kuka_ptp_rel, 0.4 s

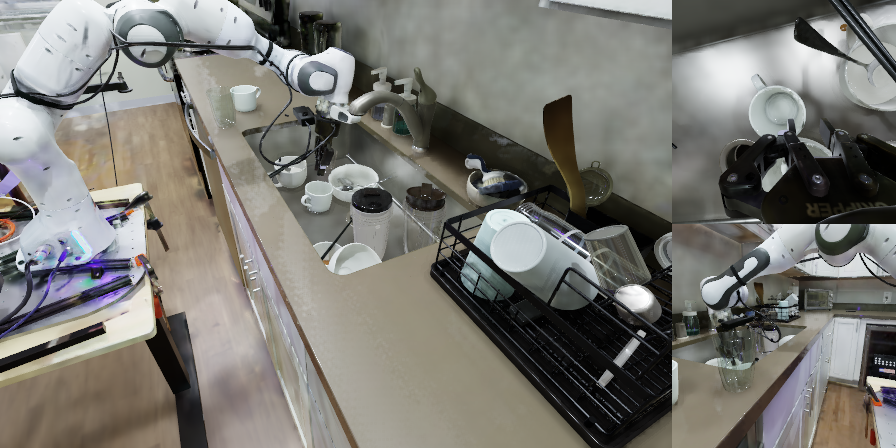R joints -3 46 4 -76 -8 107 15, 668 -21 -81, -26 -8 -96, 15 98 -12, 37. Camera 298 -952 499, 33 71 -62, 91 -42 0

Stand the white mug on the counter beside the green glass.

PTP_REL {A1 -0.04, A2 0.26, A3 -0.13, A4 -1.05, A5 -0.07, A6 1.29, A7 0.04}
GRIP(37.4)
